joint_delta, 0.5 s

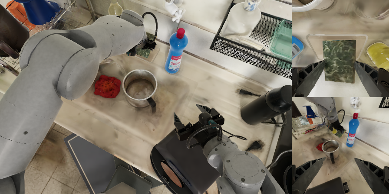R joints -31 -12 15 -129 78 25 -4, 407 -81 287, 56 63 -54, 75 -67 -1, 78. L joints 165 93 -83 -52 -5 -25 4, 659 208 166, 47 1 -88, -1 100 0, 69. Camera 191 -45 867, 32 17 -93, 47 -89 0

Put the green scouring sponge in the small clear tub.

R500500500500500500500501 L531499500522498508497513
